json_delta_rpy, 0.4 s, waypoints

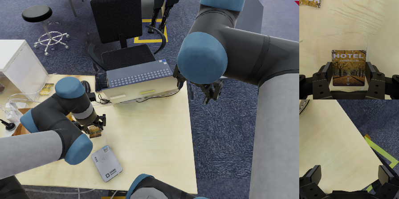R 336 -253 314, 1 0 -100, -65 -76 0, 85. L 343 129 58, 0 0 -100, 23 -97 0, 47. Camera 2 -115 742, 59 0 -81, -1 -100 -1

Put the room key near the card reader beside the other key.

{"right": {"position": {"x": 0.0, "y": 0.0, "z": -0.1}}, "left": {"position": {"x": 98.4, "y": 23.3, "z": -25.7}, "rotation": {"roll": 0.0, "pitch": 0.0, "yaw": -12.3}, "grip": 0.44}}
